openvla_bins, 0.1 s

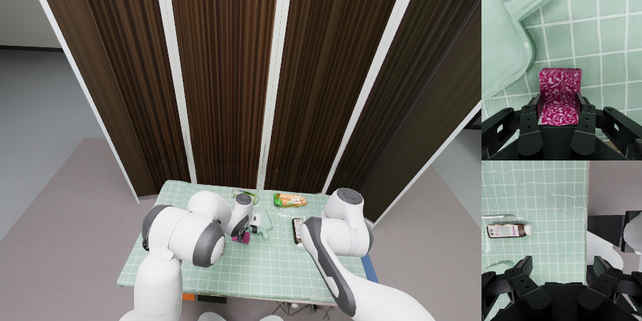R 299 332 849, -2 71 70, -8 70 -71, 85. L 3 390 1167, -3 70 72, -18 70 -69, 44. Camera 1142, 3 -69 -72

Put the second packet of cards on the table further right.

128 128 128 128 128 128 255 128 129 129 128 128 128 209
